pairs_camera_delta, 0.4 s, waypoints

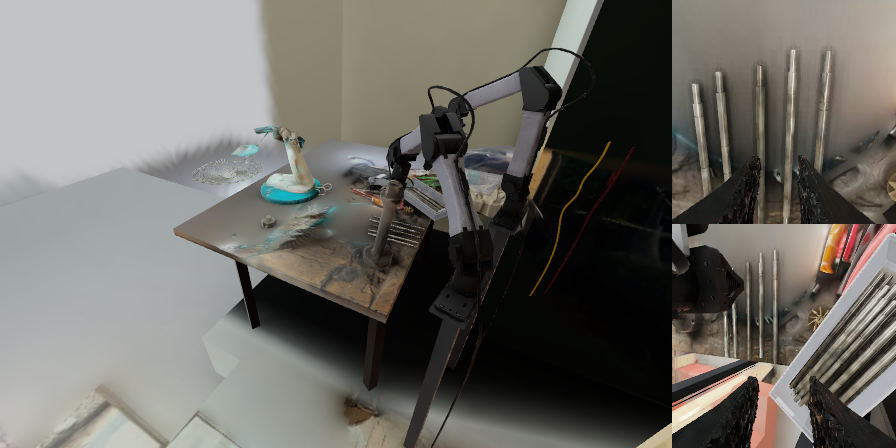R 357 -222 1119, -46 82 34, 43 -13 89, 33. L 204 -61 1119, -17 79 59, 45 -47 76, 27. Camera 645, 0 -84 -55

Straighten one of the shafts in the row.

R: position x=+0 y=+0 z=+0 grip=+1 | L: position x=+12 y=+66 z=+43 rotation rx=-1.3 ry=+2.6 rz=-4.7 grip=-1
